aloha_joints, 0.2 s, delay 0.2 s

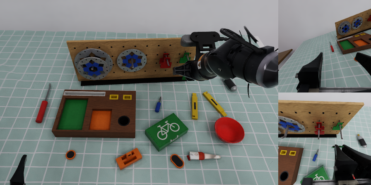R joints 24 105 -76 -22 29 35, 459 -138 131, 63 6 -77, 9 -100 0, 16. L joints -7 -1 1 22 19 -4, 177 314 151, 96 7 -25, -2 -95 -32, 100. Camera 34 32 551, 63 -2 -78, 0 -100 3
[-0.121, -0.020, 0.012, 0.376, 0.325, -0.076, 1.00, 0.423, 1.825, -1.327, -0.382, 0.508, 0.603, 0.16]

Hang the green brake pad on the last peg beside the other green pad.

[-0.121, -0.020, 0.012, 0.376, 0.325, -0.076, 1.00, 0.396, 1.832, -1.354, -0.351, 0.509, 0.551, 0.00]
